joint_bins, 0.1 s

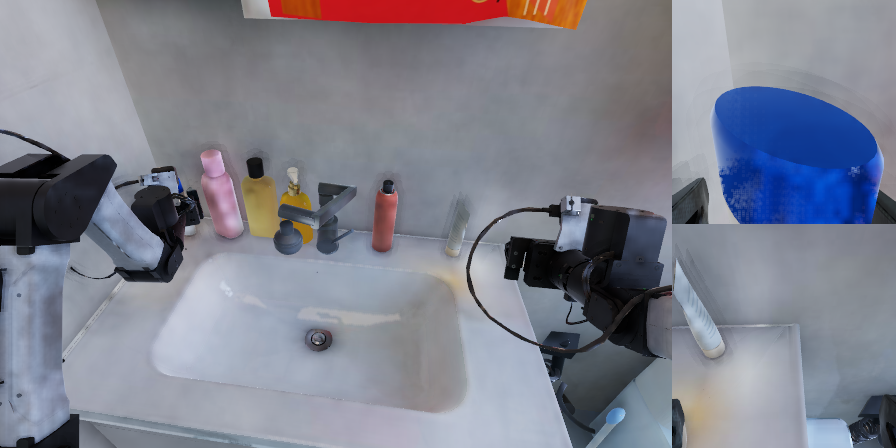R joints -1 71 29 14 1 1, 372 -322 147, 88 -4 -46, -5 -100 0, 98. L joints 4 128 55 69 -18 -2, 542 396 102, 93 37 -7, 37 -93 1, 69. Camera -79 -21 554, 77 7 -63, 8 -100 0

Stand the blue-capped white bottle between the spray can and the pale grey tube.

128 128 128 128 128 128 255 128 128 128 128 128 128 182
